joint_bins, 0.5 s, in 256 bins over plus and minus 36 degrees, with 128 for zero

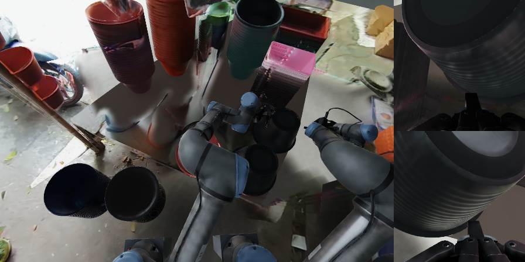R joints -130 -143 -80 -31 122 -111, 607 -703 169, 53 25 -81, 83 -32 45, 0. L joints -119 -155 -56 -29 69 82, 704 -447 169, 23 -53 -82, -84 32 -45, 0. Camera 126 -4 1070, 47 -4 -88, -4 -100 2

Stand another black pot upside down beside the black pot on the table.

128 178 71 116 125 118 0 135 190 36 147 127 125 1
